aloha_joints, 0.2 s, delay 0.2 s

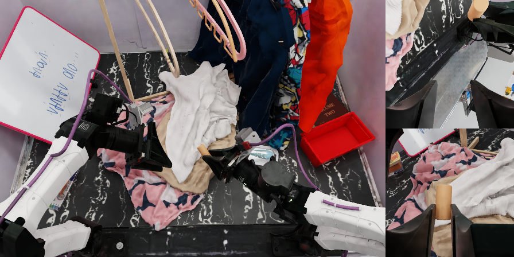R joints 58 52 15 37 9 12, 195 -31 194, 66 75 -1, 73 -65 -19, 20. L joints -22 68 58 -50 47 -29, 163 90 213, 3 -81 -58, -14 -58 80, 46. Camera -173 8 957, 51 0 -86, -2 -100 -1
[-0.390, 1.189, 1.009, -0.869, 0.826, -0.510, 0.51, 1.016, 0.915, 0.264, 0.648, 0.161, 0.205, 0.22]

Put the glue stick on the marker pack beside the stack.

[-0.390, 1.189, 1.009, -0.869, 0.826, -0.510, 0.51, 1.121, 1.135, 0.238, 0.973, 0.037, 0.139, 0.10]
